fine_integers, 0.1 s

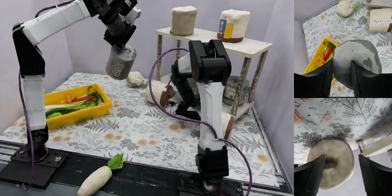R 324 -289 62, 7 -45 -89, 86 -42 28, 74. L 332 83 349, 81 5 -58, -22 -90 -38, 34. Camera -446 -198 597, 84 18 -52, 21 -98 0
32406,-28922,6238,23246,13641,-2437,7400,33201,8314,34937,-25308,5483,-12887,3413

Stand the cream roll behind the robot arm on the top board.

32835,-29866,6824,23254,13637,-1838,7368,38048,4187,37276,-26509,2805,-16145,0
